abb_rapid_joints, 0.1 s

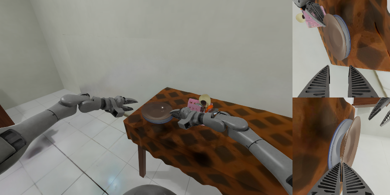R joints -55 -39 -18 -85 -63 29 19, 553 -155 75, 74 51 -43, 22 42 88, 3. L joints 31 48 42 -76 53 -36 -14, 575 114 131, 63 -63 -46, -11 52 -85, 58. Base. Camera -117 25 603, 86 0 -51, 0 -100 0
T_ROB_R: MoveAbsJ [-55.4,-38.8,-17.8,-84.9,-62.9,28.7,18.8], vmax, fine, tool0;
T_ROB_R: g_MoveTo 3.0;
T_ROB_L: MoveAbsJ [31.2,47.9,41.8,-76.0,52.6,-36.0,-14.0], vmax, fine, tool0;
T_ROB_L: g_MoveTo 58.5;
Set_base [0.0,0.0,0.0];

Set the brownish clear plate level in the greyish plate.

T_ROB_R: MoveAbsJ [-54.2,-38.3,-18.2,-83.4,-62.9,29.0,18.7], vmax, fine, tool0;
T_ROB_R: g_MoveTo 0.0;
T_ROB_L: g_MoveTo 60.2;
